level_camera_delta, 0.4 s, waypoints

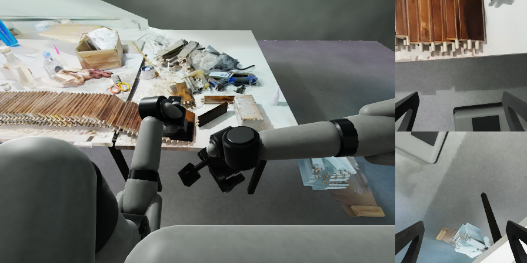R 62 495 306, 9 99 4, -47 1 88, 89. L -83 507 485, 5 88 47, 99 0 -11, 89. Base. Camera 642, 0 71 70, 100 1 0

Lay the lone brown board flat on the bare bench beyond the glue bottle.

R500500500500500500500 L500500500500500500500 B519493505
